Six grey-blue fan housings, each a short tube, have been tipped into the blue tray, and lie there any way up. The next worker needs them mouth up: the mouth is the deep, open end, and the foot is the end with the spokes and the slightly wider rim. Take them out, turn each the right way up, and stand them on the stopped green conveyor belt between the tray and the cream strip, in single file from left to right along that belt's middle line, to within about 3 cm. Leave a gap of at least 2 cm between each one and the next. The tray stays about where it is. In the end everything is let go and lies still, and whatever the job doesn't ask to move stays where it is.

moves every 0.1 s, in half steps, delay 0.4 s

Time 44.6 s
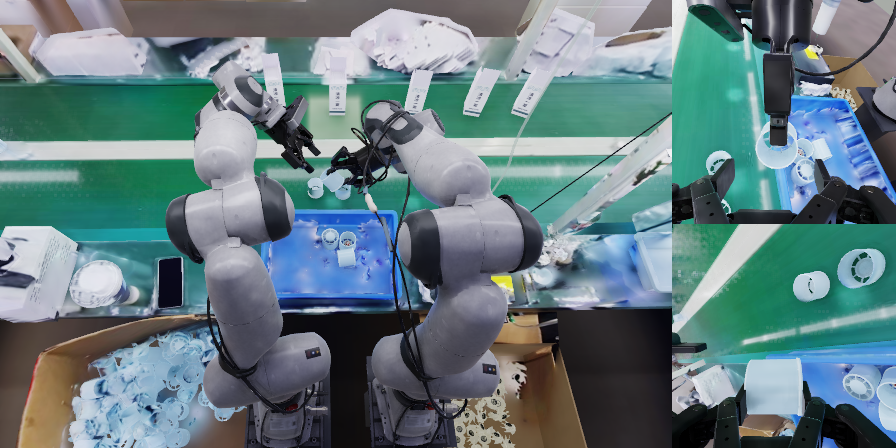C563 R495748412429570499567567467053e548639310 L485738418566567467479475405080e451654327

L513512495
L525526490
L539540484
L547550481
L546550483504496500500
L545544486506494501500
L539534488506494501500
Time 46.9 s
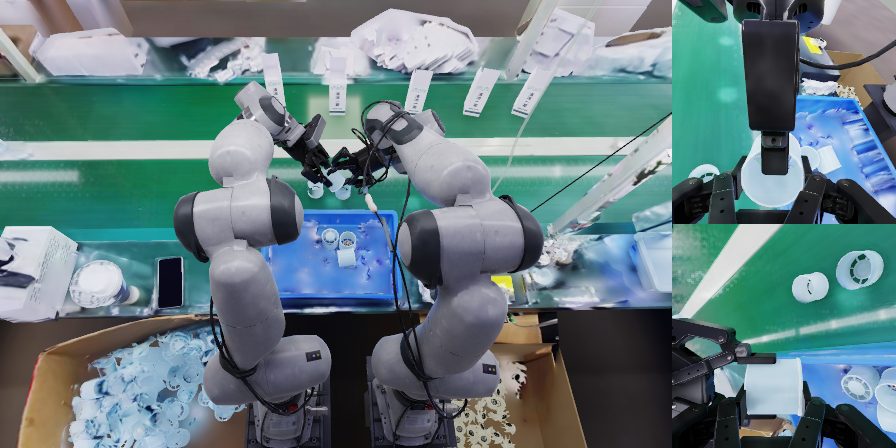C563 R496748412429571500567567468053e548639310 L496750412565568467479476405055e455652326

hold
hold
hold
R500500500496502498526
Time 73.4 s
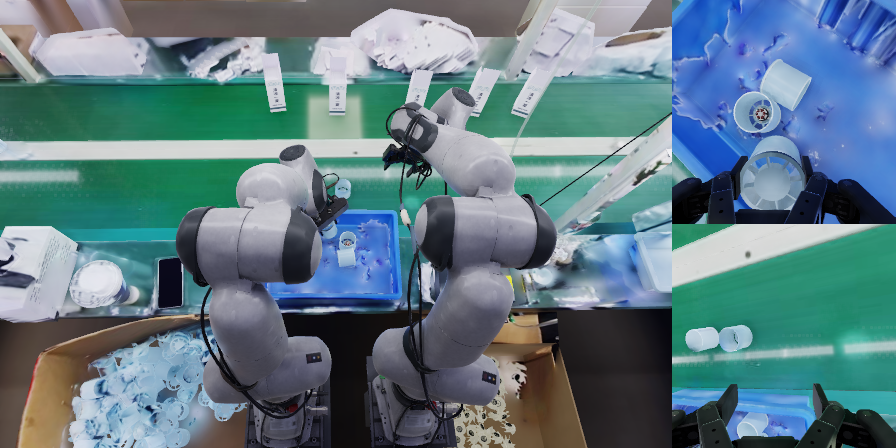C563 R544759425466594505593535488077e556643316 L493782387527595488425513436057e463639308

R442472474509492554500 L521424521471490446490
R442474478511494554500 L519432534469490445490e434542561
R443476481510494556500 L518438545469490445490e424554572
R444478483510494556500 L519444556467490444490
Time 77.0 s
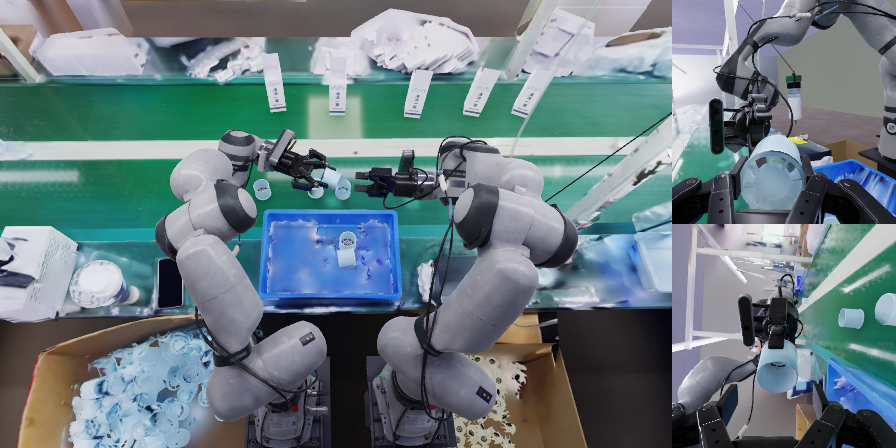C563 R510748410400502507502600508077e577657326 L496747412591499460460507409057e429684341

R461502503
R440504504499500497500
R425506503
R425508503499500493500
R428510501499500493500
R443510499499500493500
R453510497499502493500
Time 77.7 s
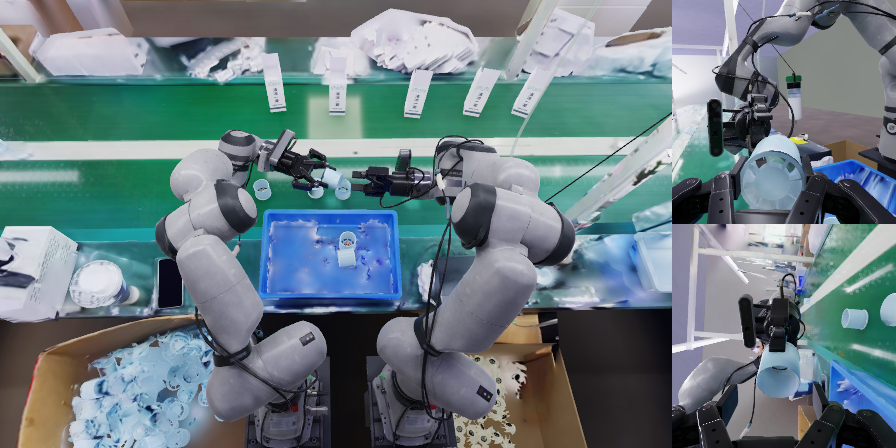C563 R506748411400500507501600508077e575657327 L496747412591499460460507409057e429684341

R466510497498502495500
R475510497498504495500
R482510496498504495500
R487510496498504495500
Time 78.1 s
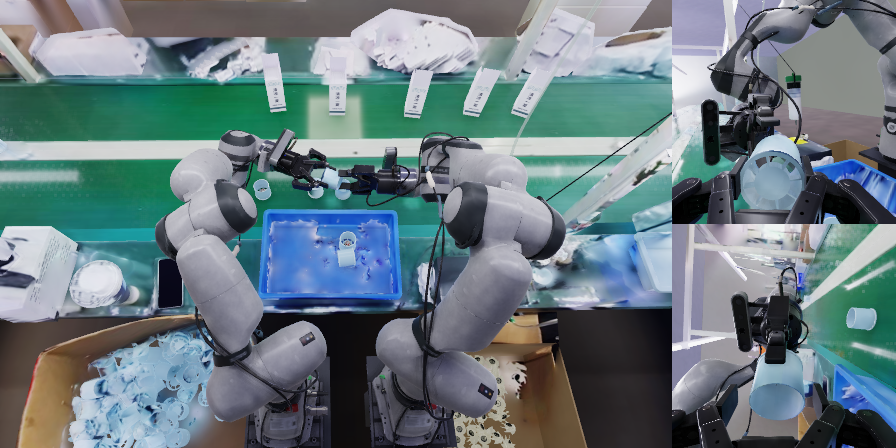C563 R497748412400501506502600508077e572657329 L496747412591499460460508409057e429684341

R489508495498502495500
R489508495501502494500
R489508495501502494460
R489506495500502496460
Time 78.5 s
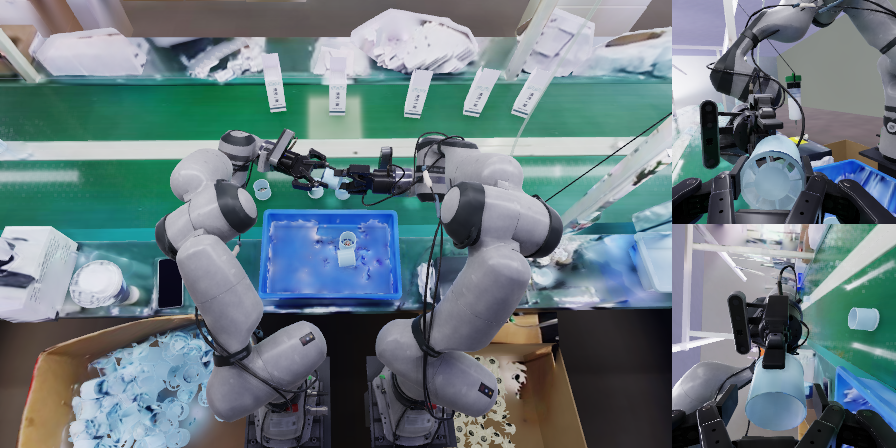C563 R494748412400501506502600508077e571657329 L496747412591499460460508409057e429684341

R494502495500500496460
R498498495499500497460
R503500495499500497460 L504498497
R503500495499500497460 L504498497
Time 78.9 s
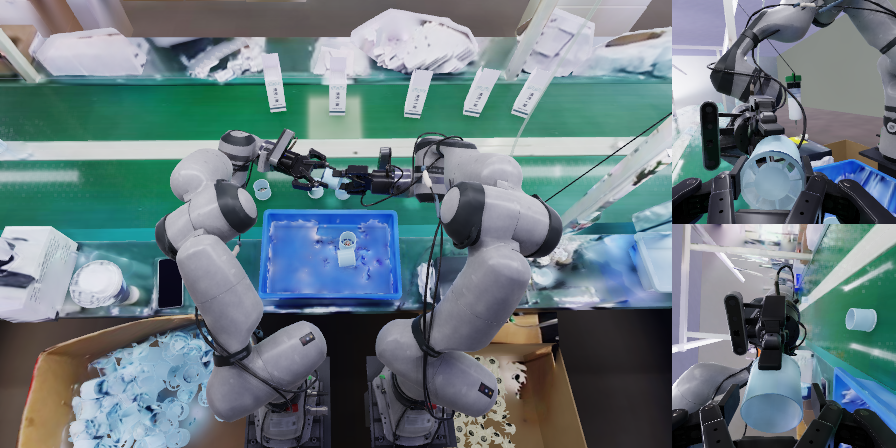C563 R493749412400502507503600508069e571657329 L496747412591499460460508409057e429684341

R502500496499500497460 L503498499
R500500496
hold
hold
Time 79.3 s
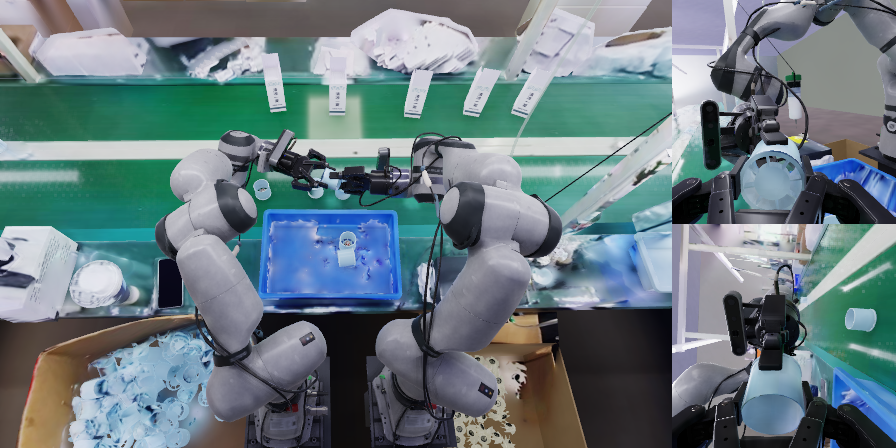C563 R492749412400503507504600508055e571657329 L496748412592499460460508409057e429684341

hold
L500500500497498501521
L500500500497498501521
L500500500497498501521
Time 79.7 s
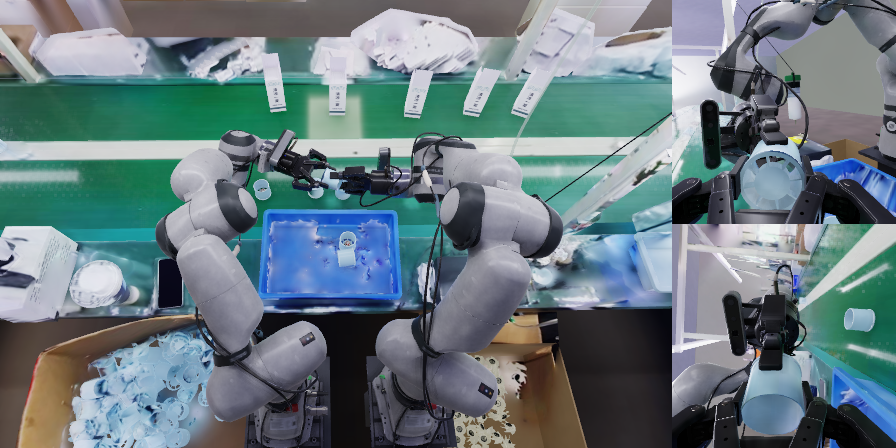C563 R493749412400504508504600508055e570656328 L496748412591499459460508409057e429684341

L500500500499498502515
R503496504 L499502502499498502506
R504494506 L499504502
R504494506 L499506502
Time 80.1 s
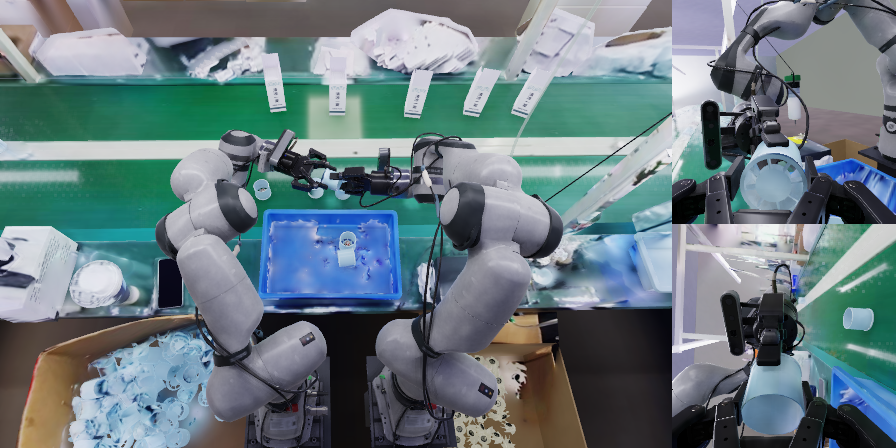C563 R492749411400504508505600507055e570656328 L496747411591499459459508409068e429684341

R504494506 L499506502
R504496506 L499504502
R503498504
hold
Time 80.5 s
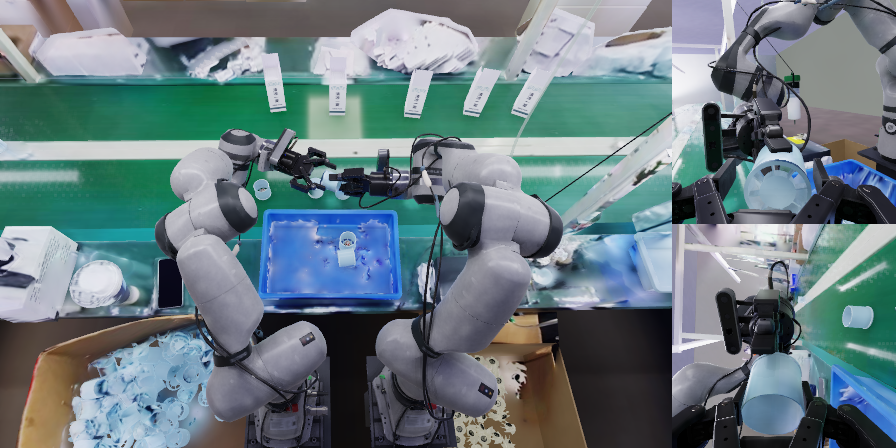C563 R492749411400504508505600507055e570656328 L496747411591500459459508409078e430683340

hold
R510500498 L488498507
R517500497 L476498513
R530500497 L455498523
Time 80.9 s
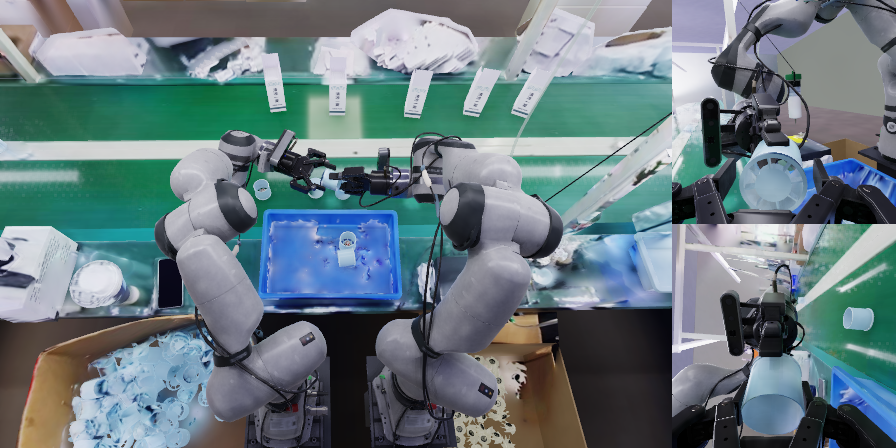C563 R492749412400505508505600508055e570656328 L496748411592500460460507409078e429683340

R542498496 L436498531
R554506504 L439512519
R562514510 L447528503498506495500
R558530522495498493490 L474546481509508504500
R553546533492496485490 L497556465522510515500
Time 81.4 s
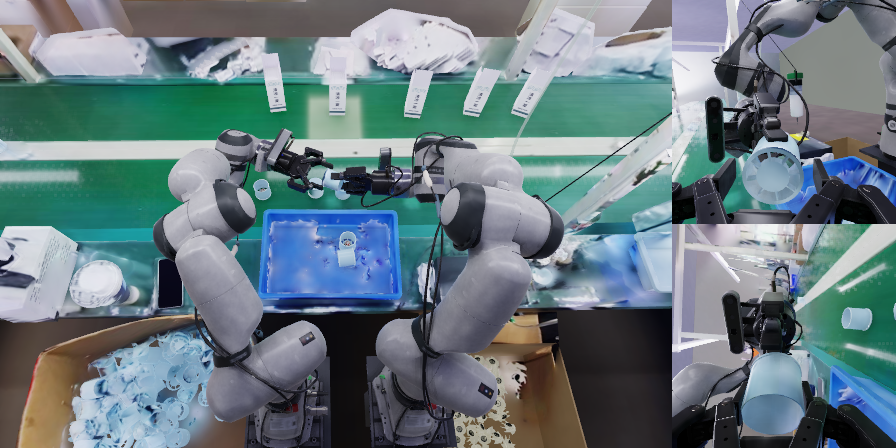C563 R494749412400505507506600508055e571656328 L493748413592502462462507408078e428683340

R542550536486494473490 L513554460533512523500
R532554540484494465490 L523548458540512531500
R524554541482494460490 L527540453542512536500
R519552538482494455490 L527536449545514540500
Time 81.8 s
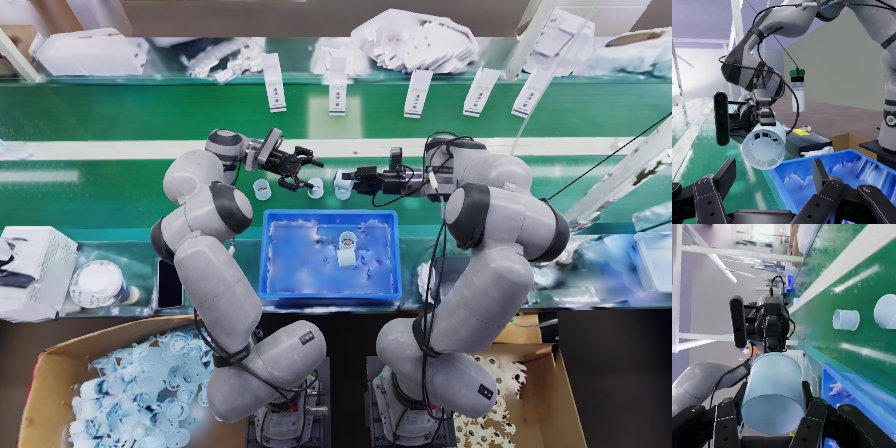C563 R503751413401508507509599507055e573656327 L487750414593504463463508407078e427684340

R520552537482496455490 L526536443544516542500
R523550534483496454490 L522538442544516542500
R527548531483498454490 L522540442542518541500e541400440
R528546529483498454490 L520540441542520541500e540408437
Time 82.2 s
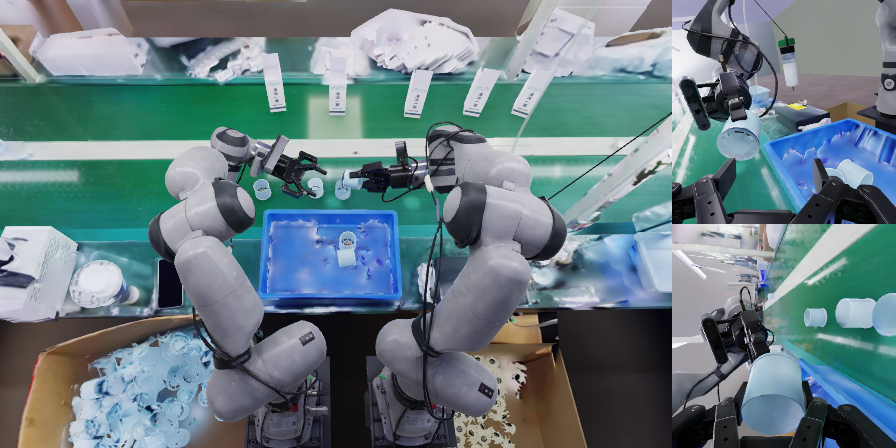C563 R509756417402522504522598501055e572657329 L489757412591518463460517410078e429678338

R528544529483498454490 L521538444541522540500
R528544529483498454490 L522534446540522537500
R527546531483498454490 L521532448540522537500
R528548534483498454490 L522532451539524539500
